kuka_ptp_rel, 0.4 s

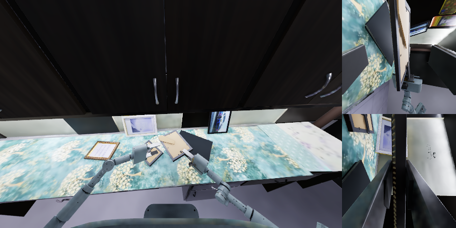R joints 116 -63 -142 -88 -152 12 91, 496 -100 175, 71 70 -2, 1 1 100, 14. L joints -93 -78 117 -113 -56 39 -37, 510 107 199, 49 -83 -28, 11 -25 96, 88. Base. Camera 119 0 858, 77 0 -64, 0 -100 0

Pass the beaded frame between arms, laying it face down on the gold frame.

R: GRIP(0.0)
L: PTP_REL {A1 1.72, A2 -3.32, A3 0.96, A4 1.07, A5 -4.02, A6 -4.70, A7 5.01}
